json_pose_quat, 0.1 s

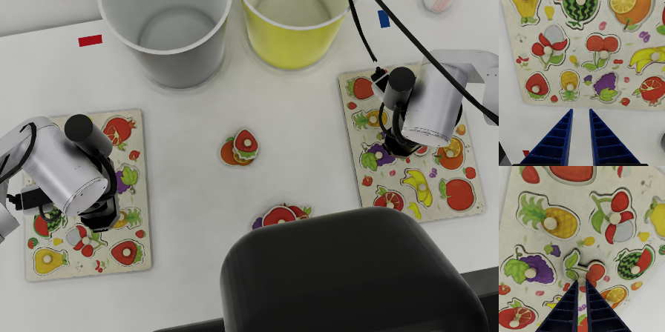R 320 -314 28, 6 -11 -99, 41 -91 12, 11. L 311 221 82, 0 0 -100, 100 -2 0, 24. Camera 104 31 1112, 21 -4 -98, -20 -98 0
{"right": {"position": [0.320, -0.314, 0.028], "rotation": [0.058, 0.976, 0.209, 0.018], "gripper": 0.011}, "left": {"position": [0.311, 0.221, 0.082], "rotation": [0.001, -0.716, -0.698, 0.002], "gripper": 0.024}}

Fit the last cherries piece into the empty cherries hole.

{"right": {"position": [0.320, -0.314, 0.024], "rotation": [0.058, 0.976, 0.207, 0.019], "gripper": 0.000}, "left": {"rotation": [0.000, -0.716, -0.698, 0.001], "gripper": 0.025}}
